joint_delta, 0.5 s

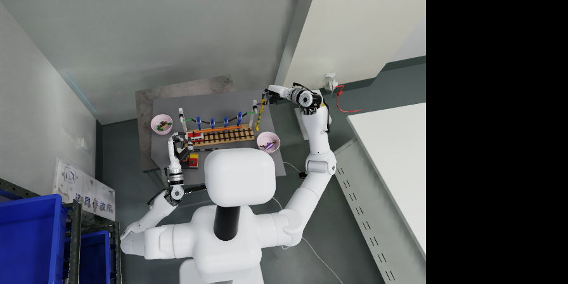R joints -75 -42 23 -78 17 17 73, 563 -254 249, -1 76 -65, 100 1 0, 13, tips -38 131 187, -45 165 207, -50 121 152, -70 125 143, -91 131 136. L joints -17 28 -39 -129 15 7 52, 422 104 252, 50 -71 51, 73 66 20, 15, tips 22 103 201, 22 154 212, 33 118 159, 55 122 155, 77 127 151. Camera -101 28 1124, 48 -3 -88, -11 -99 -2

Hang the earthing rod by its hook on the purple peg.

R491511502522505485492487 L500500500500500500500504t500500500i500500500
